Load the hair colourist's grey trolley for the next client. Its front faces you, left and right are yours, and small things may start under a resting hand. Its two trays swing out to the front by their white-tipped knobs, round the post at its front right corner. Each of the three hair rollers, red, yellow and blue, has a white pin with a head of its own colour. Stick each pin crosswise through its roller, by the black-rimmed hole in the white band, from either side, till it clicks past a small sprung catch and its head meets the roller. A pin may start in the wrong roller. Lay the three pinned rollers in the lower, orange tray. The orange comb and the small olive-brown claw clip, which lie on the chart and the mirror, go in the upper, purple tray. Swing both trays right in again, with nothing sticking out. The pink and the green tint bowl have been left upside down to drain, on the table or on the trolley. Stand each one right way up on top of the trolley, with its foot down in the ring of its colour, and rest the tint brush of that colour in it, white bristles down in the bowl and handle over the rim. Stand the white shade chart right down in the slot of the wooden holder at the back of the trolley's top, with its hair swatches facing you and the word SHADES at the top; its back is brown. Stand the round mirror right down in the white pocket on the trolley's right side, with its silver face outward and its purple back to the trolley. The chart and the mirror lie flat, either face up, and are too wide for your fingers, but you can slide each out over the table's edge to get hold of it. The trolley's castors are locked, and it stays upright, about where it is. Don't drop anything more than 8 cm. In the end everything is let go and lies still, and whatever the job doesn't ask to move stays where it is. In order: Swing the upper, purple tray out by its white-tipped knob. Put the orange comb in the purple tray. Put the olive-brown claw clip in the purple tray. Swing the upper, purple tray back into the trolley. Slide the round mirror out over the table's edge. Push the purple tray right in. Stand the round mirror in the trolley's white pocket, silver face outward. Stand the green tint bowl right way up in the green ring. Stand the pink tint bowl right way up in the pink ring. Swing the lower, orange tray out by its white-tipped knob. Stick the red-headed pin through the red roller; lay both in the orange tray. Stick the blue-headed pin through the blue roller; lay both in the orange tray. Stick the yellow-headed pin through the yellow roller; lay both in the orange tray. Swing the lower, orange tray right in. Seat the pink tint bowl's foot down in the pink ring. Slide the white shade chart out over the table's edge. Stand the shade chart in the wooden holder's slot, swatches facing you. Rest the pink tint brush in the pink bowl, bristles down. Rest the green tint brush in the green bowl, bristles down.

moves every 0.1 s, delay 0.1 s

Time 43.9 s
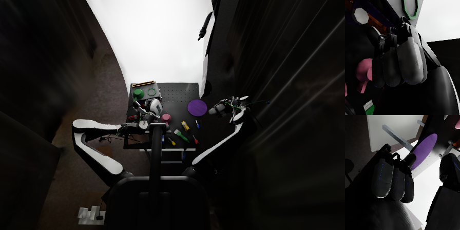C562 R562780399402508517486411457045 L458768398474594521565501576058

R492512503481534516500
R490513504483533516500
R488514505483534518500
R486515505483534519500
R488510502490520513500
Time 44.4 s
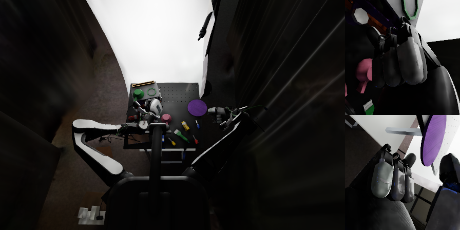C562 R562786401428501570495400496045 L458768398474594521565501576058

R489505499497506506500
R492500502500502503500
R494498504501502503500
R494498505501502503500
R494498504501502503500
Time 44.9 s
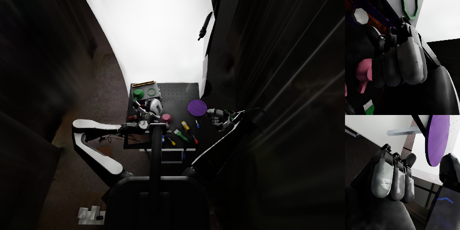C562 R561788400432502573498400500045 L458768398474594521565501576058

R495499502
R496499501
R498500501
hold
hold
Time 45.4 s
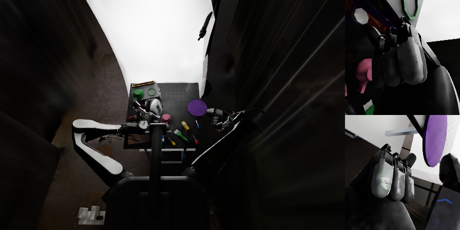C562 R560788401433500574500400500045 L458768398474594521565501576058

hold
L498500505
L496500510
L496500509
L496500508501501500500
L496500508500502500500
L495500508
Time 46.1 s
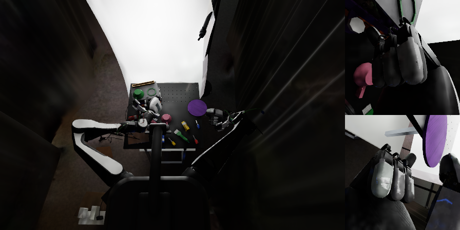C562 R560788401433500574500400500045 L457768402475594523567500574058

L495501506500501501500
L496500506500502500500
L496500507500503500500
L494500508501503501500
L494500506
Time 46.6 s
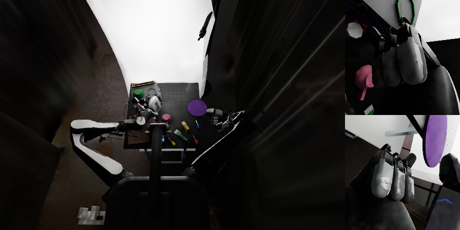C562 R560788401433500574500400500045 L457768404476594523570500572058

L496499503
L496499503
L496499503
L496499503
L496500503
L497500502
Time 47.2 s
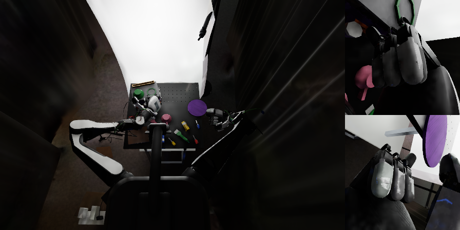C562 R560788401433500574500400500045 L457768405476594523571500571058

L498499502
L498499502
L498500501
L497500501
L498499502
R494504508 L499493496
R489507515 L500489491
R486508517500499501500 L501488488
R488508512 L503490489
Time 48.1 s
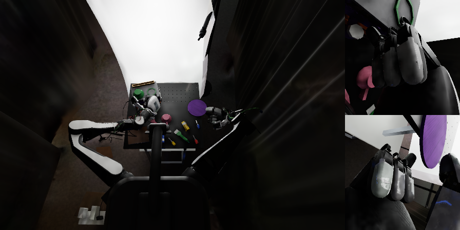C562 R557789406433500575500400500045 L455765404474593524569501572058

R493506505500498500460 L505490490
R496503500500499500460 L506491491
R499501498499499500473 L506491493
R500500499499500500491 L505493493
L505493493
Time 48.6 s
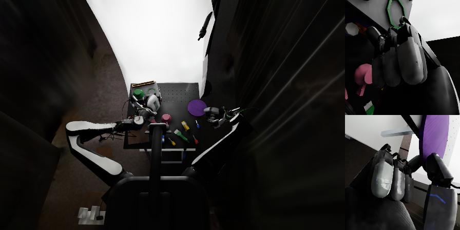C562 R555791407433500574500400500006 L455760402474593525569500572058

L505493493
L505493493
L505495493
L505498494
L504500495
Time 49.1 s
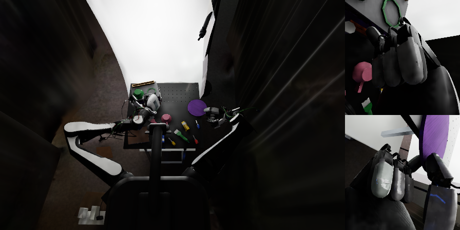C562 R555790407433500574500400500006 L455758401474593525569500572058

L504501496
L504501496
L504501496
L503500498
hold
hold
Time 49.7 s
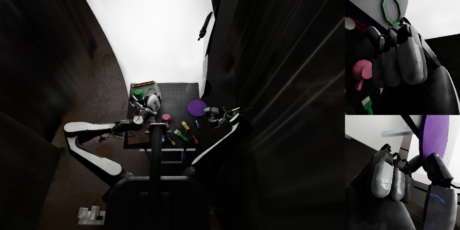C562 R555790407433500574500400501006 L456758400475594524570500572058

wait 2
R495478499504497501498 L500495494490494487496
R491456497507494502498 L500490489481487475500
R480444495519486506498 L498483489478484470500
R474443494530480508498 L496482489478483471500
R469450494535483510498 L496483488477483470492
